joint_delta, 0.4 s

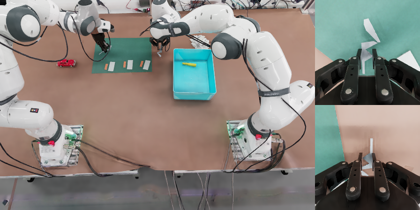R joints 36 57 5 -66 -6 124 45, 597 -49 39, 1 -1 -100, -4 -100 1, 20. L joints -5 33 -13 -111 10 143 18, 591 328 46, -1 -1 -100, -68 -74 1, 20. Camera -305 -22 1028, 43 0 -90, -3 -100 -2

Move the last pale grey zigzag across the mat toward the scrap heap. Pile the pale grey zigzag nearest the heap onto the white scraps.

R432326505366514460433480 L376519503611498412275480
